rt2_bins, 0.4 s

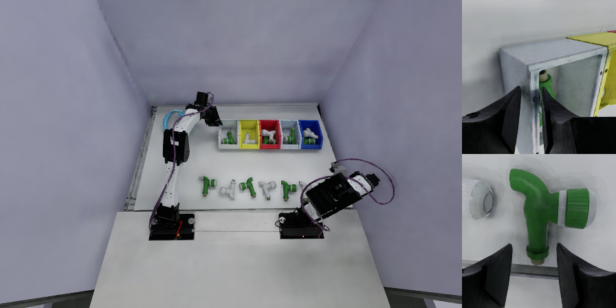R 117 -468 42, 42 7 -90, 10 -99 -3, 48. L 550 93 79, 45 -50 -74, -3 -84 54, 22. Camera -197 32 965, 52 -1 -86, -1 -100 0

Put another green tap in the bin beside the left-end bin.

0 126 133 113 132 131 128 141 128 128 128 128 128 128 249
